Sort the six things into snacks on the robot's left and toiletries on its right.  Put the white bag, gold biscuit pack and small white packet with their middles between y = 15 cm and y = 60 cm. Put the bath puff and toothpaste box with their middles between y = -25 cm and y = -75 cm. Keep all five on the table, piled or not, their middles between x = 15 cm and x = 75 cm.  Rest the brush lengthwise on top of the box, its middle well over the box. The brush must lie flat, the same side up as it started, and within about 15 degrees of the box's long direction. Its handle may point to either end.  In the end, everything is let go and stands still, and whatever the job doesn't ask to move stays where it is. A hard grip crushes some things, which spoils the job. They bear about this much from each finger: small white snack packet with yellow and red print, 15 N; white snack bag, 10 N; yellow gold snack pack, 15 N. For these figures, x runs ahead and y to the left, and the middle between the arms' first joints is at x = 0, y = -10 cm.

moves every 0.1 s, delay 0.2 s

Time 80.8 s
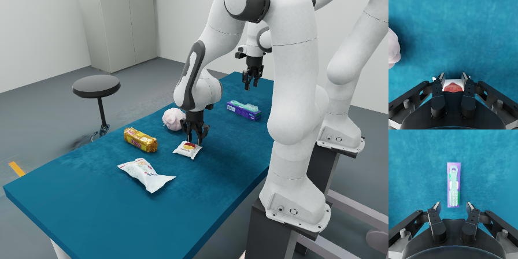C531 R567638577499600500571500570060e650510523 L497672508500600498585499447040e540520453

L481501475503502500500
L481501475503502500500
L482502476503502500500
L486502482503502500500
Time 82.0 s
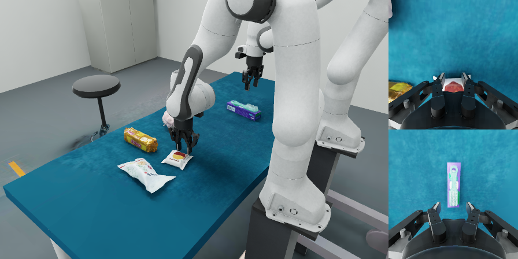C531 R567638577499600500571500570060e650510523 L487671492500600498585499447040e539519447

L493502494
L495502497502502501500
L496502499502502501500
L497502499502502501500
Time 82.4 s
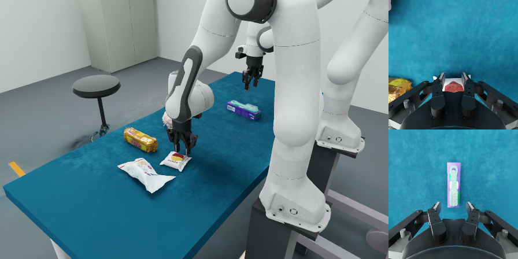C531 R567638577499600500571500570060e650510523 L486671491501600498585498447040e538519447

L497502500502502501500
L497502500502502501500
L497502500
L498502500
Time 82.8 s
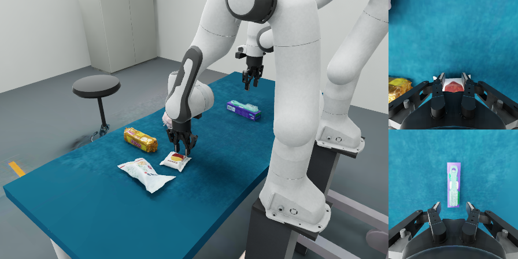C531 R567638577499600500571500570060e650510523 L486671491500600499584499446040e538519446

L499502501
L499502501
L500502501
hold
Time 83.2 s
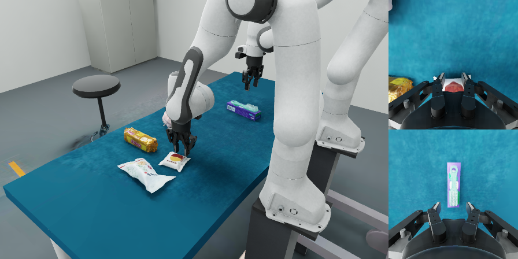C531 R567638577499600500571500570060e650510523 L485671490499600500584500446040e538519446

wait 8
L502490503
L503479506
L506462511
L509445514
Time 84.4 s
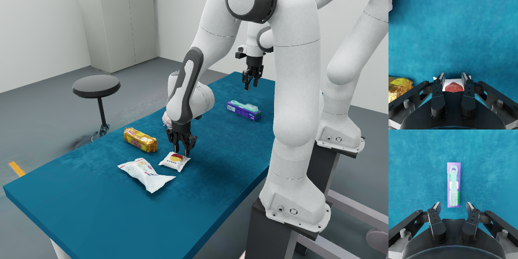C531 R567638577499600500571500570060e650510523 L485671491500600500584500446040e540518446

L508429521499502500520
L508419526499503500520
L501421536499504501517
L494428543499504501509
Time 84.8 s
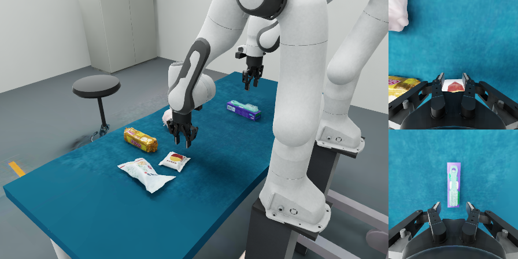C531 R567638577499600500571500570060e650510523 L487659497501600501584500446051e547515444

L488448545499504500500
L483466545
L481480543
L478490543498500498500
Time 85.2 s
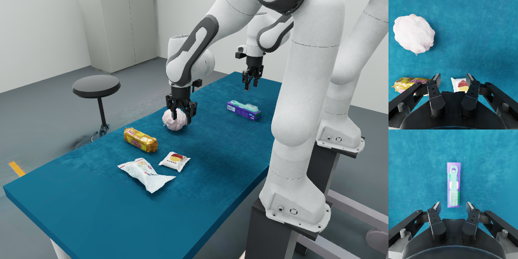C531 R567638577499600500571500570060e650510523 L484641510498600502581503441060e554513442

L476495544497500498500
L474496544496500499500
L480496532496499499500
L481495530496499500500
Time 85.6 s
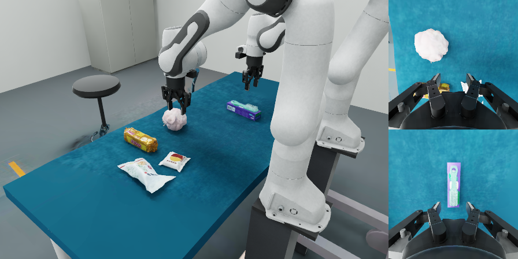C531 R567638577499600500571500570060e650510523 L477640523500600503579502439060e547516447

L483494525496499500500
L483492524496499501500
L484491522497499501500
L487491516497499501500
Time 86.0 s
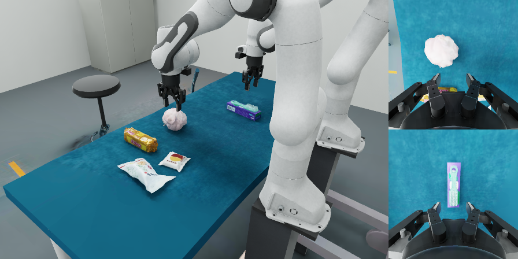C531 R567638577499600500571500570060e650510523 L473640531501600503579501438060e541519451

L489491513497499500500
L491491510496498500500
L491491509496498501500
L492491510496498501500
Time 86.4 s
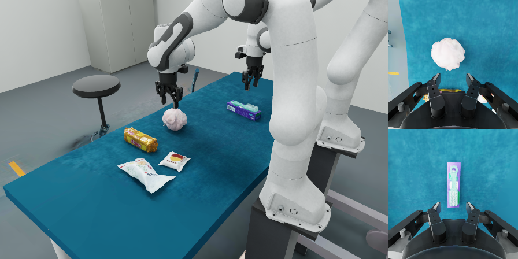C531 R567638577499600500571500570060e650510523 L471640535501600503578501438060e539521454

L492491509497499501500
L492490509497499501500
L493490507497498501500
L494490504496498501500
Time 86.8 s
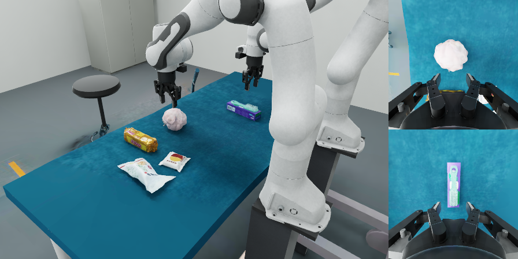C531 R567638577499600500571500570060e650510523 L470640538501600503578501438060e537522455

L496490502496498501500
L496490500496498501500
L497490500497498502500
L497490499497498502500
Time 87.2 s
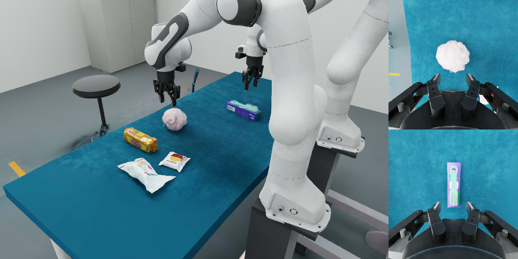C531 R567638577499600500571500570060e650510523 L469640539502600503578501437060e536523456

L498491500497498501500
L499493499
L499496499
L499499498
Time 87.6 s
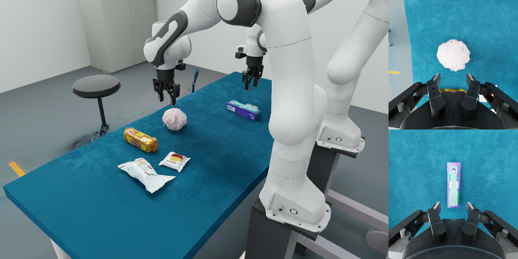C531 R567638577499600500571500570060e650510523 L468638539500600500579500439060e536523456

L500501498
L500501498
hold
hold
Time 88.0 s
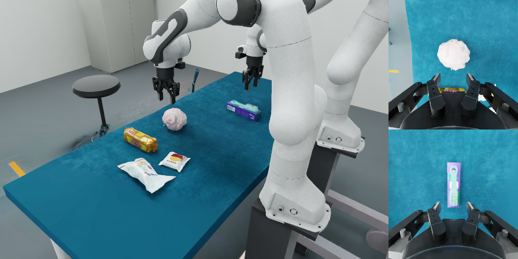C531 R567638577499600500571500570060e650510523 L468638539500600500579500439060e536523456

hold
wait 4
L499510496
L496518493
L493531490
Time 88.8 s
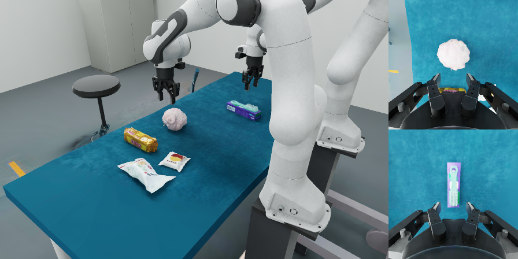C531 R567638577499600500571500570060e650510523 L468638539501600499579499439060e535523456

L489541488
L490534492
L491537494
L491539496502501502500
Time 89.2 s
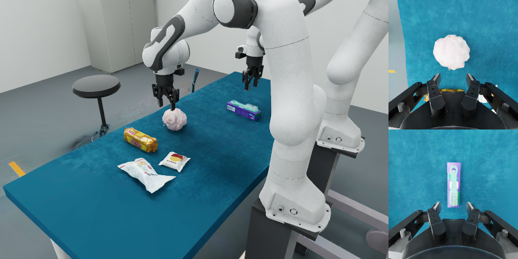C531 R567638577499600500571500570060e650510523 L467647535502600498580498440060e533525457

L492532498502502502500
L493533499502501502500
L494533501
L494530502502501502500
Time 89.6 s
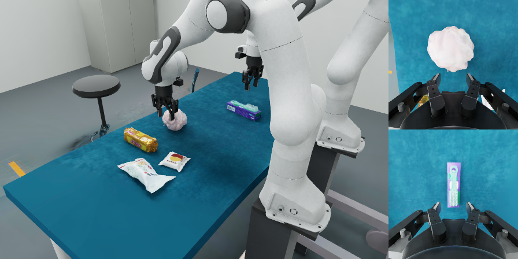C531 R567638577499600500571500570060e650510523 L467658534502600499580497440060e528529459

L494527502
L498518507
L502510513501501503500
L508503521501501503500
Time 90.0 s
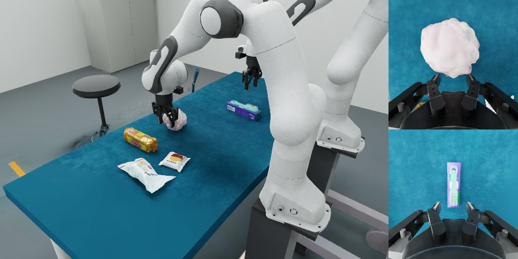C531 R567638577499600500571500570060e650510523 L467666534503600500579497439060e526532462

L512499528501500503500
L516498535501500503500
L518499539500499503500
L520500542
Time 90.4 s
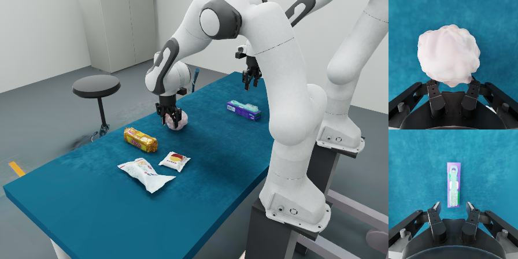C531 R567638577499600500571500570060e650510523 L473666540502600500578498438060e527533465

L521501543
L522502543
L522502542
L521502542
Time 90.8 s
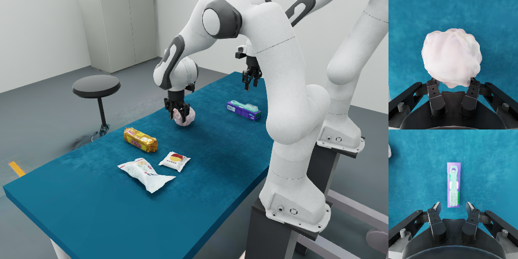C531 R567638577499600500571500570060e650510523 L482666552501600500578499438060e529535469

L521502543
L521501543
L522501544
L522501544
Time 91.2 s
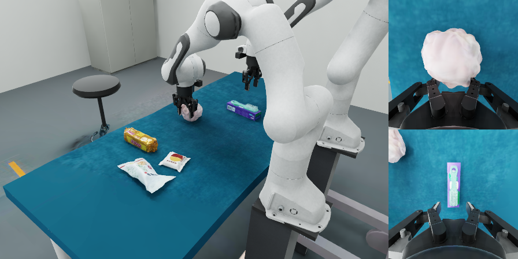C531 R567638577499600500571500570060e650510523 L490666562501600500579499438060e532537474

L523502545
L523502545
L523502546
L523502546
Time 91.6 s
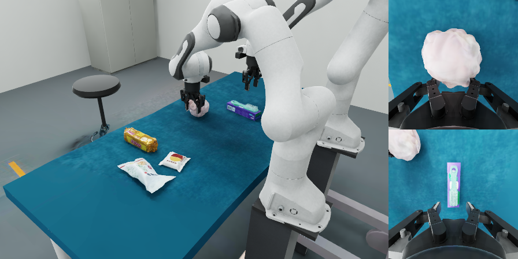C531 R567638577499600500571500570060e650510523 L500666575501600500579499438060e535541481

L523502547
L514502535
L513502533
L510502530
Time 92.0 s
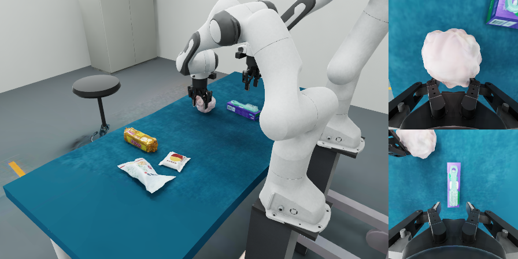C531 R567638577499600500571500570060e650510523 L508666585501600500579499438060e537546486

L509502528
L509501527
L509501525
L507501523
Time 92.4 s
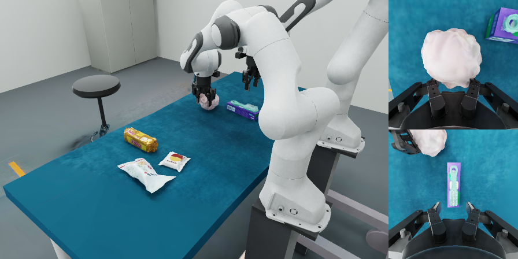C531 R567638577499600500571500570060e650510523 L512667591502600500579499438060e538549489

L505501520
L503501516
L502500515
L502500514
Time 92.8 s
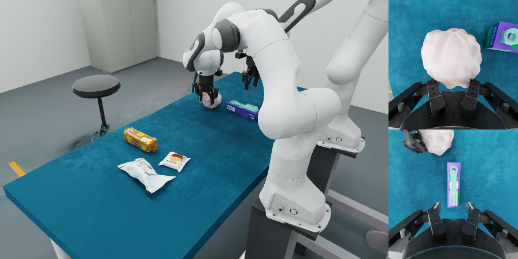C531 R567638577499600500571500570060e650510523 L515667595502600500579499438060e539551491

L503500515
L504500515
L503500513
L501500511
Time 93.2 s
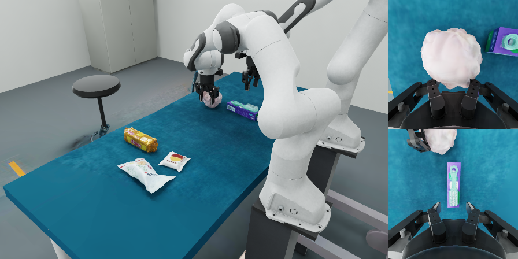C531 R567638577499600500571500570060e650510523 L516667597502600500579498439060e540553492

L499500509
L498500508
L498499507
L498499507
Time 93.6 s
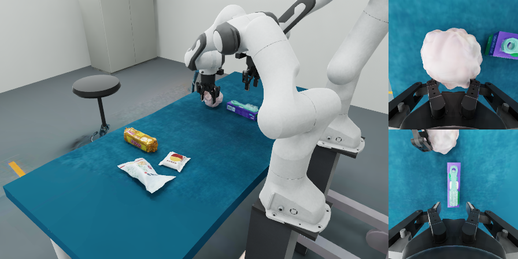C531 R567638577499600500571500570060e650510523 L516667598502600500579498439060e540554493

L499499506
L499500504
L499501502
hold
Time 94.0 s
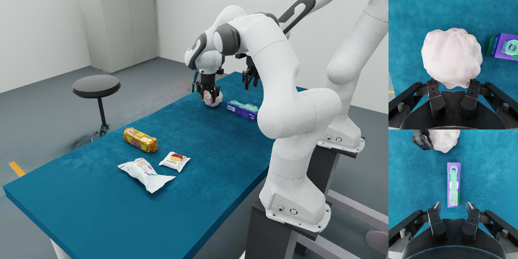C531 R567638577499600500571500570060e650510523 L516667600500600500579499439060e541555494

hold
hold
hold
hold
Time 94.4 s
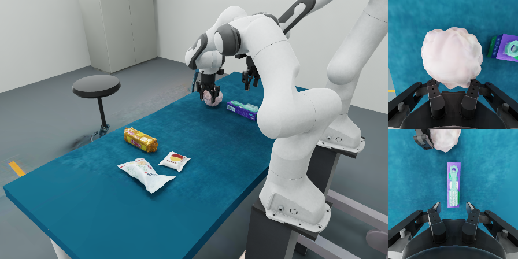C531 R567638577499600500571500570060e650510523 L516667600500600499579500439060e541555494

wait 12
L499490497
L498480495
L495466491
L494455488
L493444483
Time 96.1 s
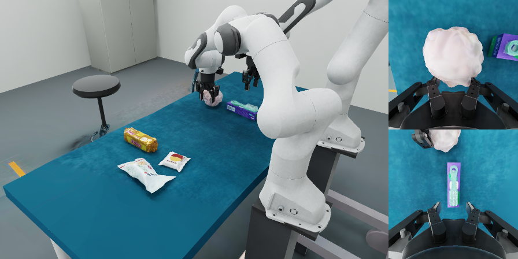C531 R567638577499600500571500570060e650510523 L514663600499600500580500439060e541553493

L494438479
L496440477
L497444477500502498500
L500454478500502497500
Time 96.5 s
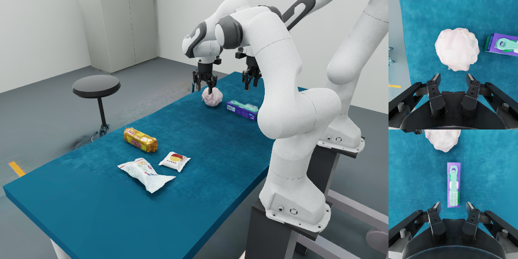C531 R567638577499600500571500570060e650510523 L510646597498600500580502440060e542545488

L502462480500502497500
L504477485500503497500
L506489489500503497500
L508497491500502497500
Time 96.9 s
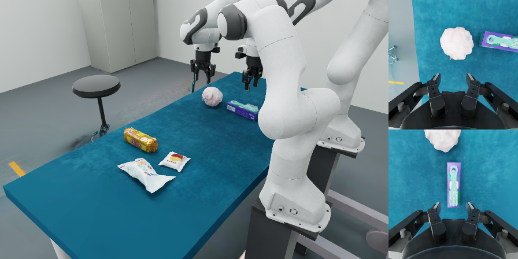C531 R567638577499600500571500570060e650510523 L508635594497600500580502440060e543540484

L508501493500502497500
L507501494500502497500
L505499495
L502497497
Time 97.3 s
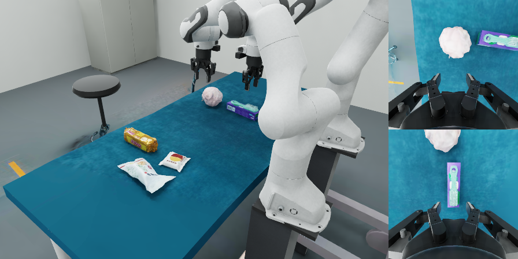C531 R567638577499600500571500570060e650510523 L509635593499600499580500439060e543538482

L501497499
L500498500
hold
L500501502
